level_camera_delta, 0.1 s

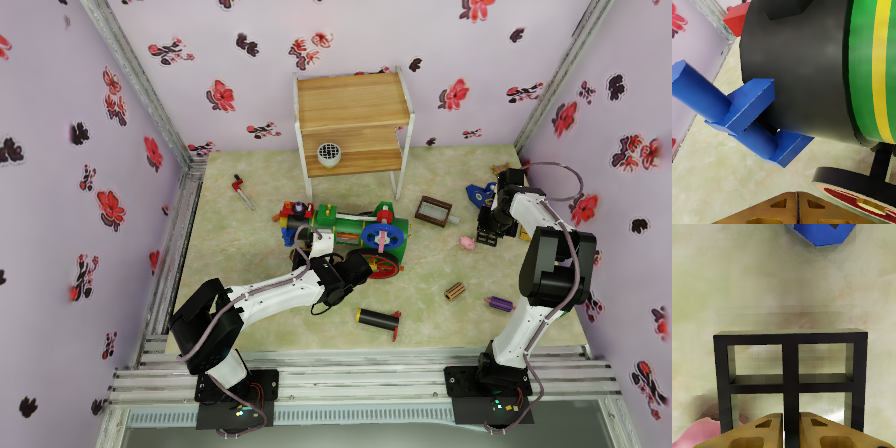R 424 908 530, 8 97 22, 94 0 -34, 5. L -107 809 418, -47 42 78, 84 49 24, 0. Camera 961, -2 85 53, 100 2 0

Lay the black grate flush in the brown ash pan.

R473476518504469500495 L500500500
